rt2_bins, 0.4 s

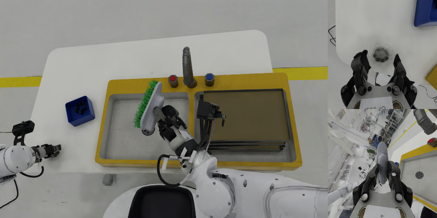R 404 -90 304, 82 57 5, 30 -35 -89, 23. L 378 386 33, 40 12 -91, 31 -95 1, 69. Camera 145 -211 867, 42 17 -89, 4 -98 -17

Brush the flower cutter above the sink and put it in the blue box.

0 128 128 128 128 128 128 255 129 128 121 129 128 128 116
